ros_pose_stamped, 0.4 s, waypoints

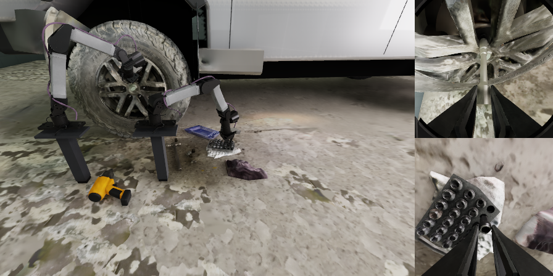R 254 -648 73, 4 -19 -98, -90 -44 5, 21. L 354 -17 492, 76 29 -58, -15 -78 -60, 22. Camera -878 -454 789, 86 -4 -51, -4 -100 0
right_pose: {position: {x: 0.2543, y: -0.6484, z: 0.0732}, orientation: {x: 0.847, y: -0.523, z: 0.066, w: 0.070}}
right_gripper: {position: 0.0209}
left_pose: {position: {x: 0.3539, y: -0.0167, z: 0.4916}, orientation: {x: -0.866, y: 0.202, z: -0.379, w: 0.258}}
left_gripper: {position: 0.0215}

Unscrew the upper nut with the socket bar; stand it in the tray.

right_pose: {position: {x: 0.2499, y: -0.6407, z: 0.0539}, orientation: {x: 0.848, y: -0.522, z: 0.058, w: 0.064}}
right_gripper: {position: 0.0000}
left_pose: {position: {x: 0.3536, y: -0.0168, z: 0.4915}, orientation: {x: -0.865, y: 0.203, z: -0.378, w: 0.258}}
left_gripper: {position: 0.0000}
